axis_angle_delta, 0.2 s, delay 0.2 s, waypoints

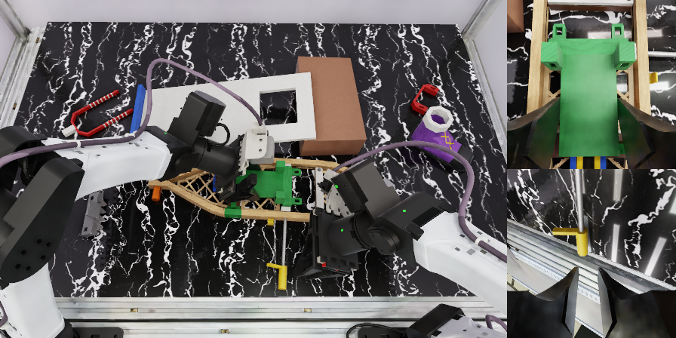R 128 -113 58, 1 52 -86, -5 -85 -52, 19. L 306 -27 35, -5 -83 -55, -100 5 2, 58. Camera -10 -11 724, 45 -1 -89, 0 -100 1

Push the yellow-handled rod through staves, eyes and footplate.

right position: -0.5 0.5 0.3; rotation: 0.98 0.02 -0.22 1.3; gripper: 1.9
left position: 0.0 0.0 0.0; gripper: 4.5
